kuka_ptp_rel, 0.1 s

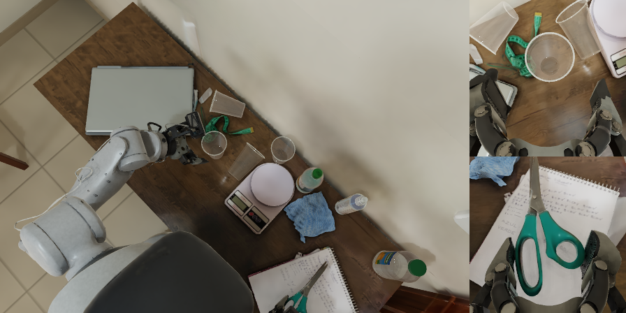R joints -149 -71 87 -132 -77 17 2, 220 -254 87, 86 -1 -51, -2 -100 -1, 86. L joints 107 -72 -107 -129 58 -26 -61, 355 283 152, 65 -30 -70, -42 -91 0, 105. Camera 212 -5 1251, 17 17 -97, 70 -71 0

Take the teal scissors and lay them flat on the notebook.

R: PTP_REL {A1 -0.04, A2 -0.05, A3 0.03, A4 0.15, A5 -0.04, A6 0.00, A7 -0.20}
R: GRIP(75.2)
L: GRIP(106.1)
